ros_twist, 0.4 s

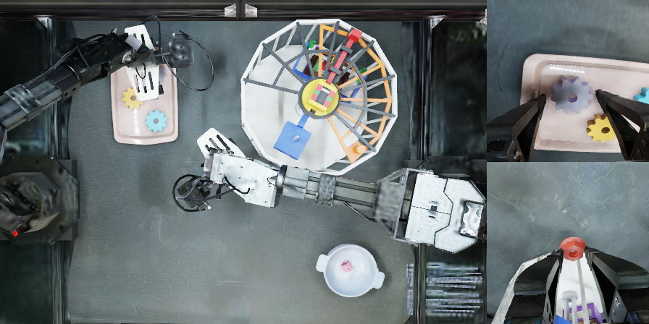R 97 8 67, 4 -7 -100, 78 63 -2, 23. L 292 202 14, 1 -9 -100, -98 -19 1, 62. Camera 113 0 897, -3 -1 -100, 0 -100 1

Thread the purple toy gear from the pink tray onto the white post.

right_twist: {linear: {x: 0.001, y: 0.000, z: -0.063}, angular: {x: -0.02, y: -0.02, z: 0.00}}
right_gripper: {position: 0.013}
left_twist: {linear: {x: 0.000, y: 0.000, z: 0.000}, angular: {x: 0.00, y: 0.00, z: 0.00}}
left_gripper: {position: 0.062}
